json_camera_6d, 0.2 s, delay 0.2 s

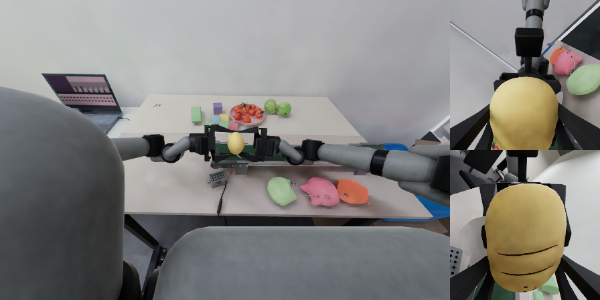R 33 -24 506, -100 -7 1, 6 -99 -14, 61. L 33 -20 472, 100 1 1, -1 99 11, 60. Base. Camera 515, 0 -70 -72
{"right": {"position": [0.033, -0.024, 0.506], "rotation": [-0.022, 0.135, -0.991, 0.063, -0.989, -0.136], "gripper": 0.061}, "left": {"position": [0.033, -0.020, 0.472], "rotation": [0.010, 0.113, -0.994, -0.010, 0.994, 0.113], "gripper": 0.060}, "base": [0.000, 0.000, 0.000]}

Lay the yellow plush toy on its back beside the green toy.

{"right": {"position": [0.033, -0.024, 0.506], "rotation": [-0.022, 0.135, -0.991, 0.063, -0.989, -0.136], "gripper": 0.055}, "left": {"position": [0.032, -0.020, 0.472], "rotation": [0.010, 0.113, -0.994, -0.011, 0.994, 0.113], "gripper": 0.090}, "base": [0.000, 0.000, 0.000]}
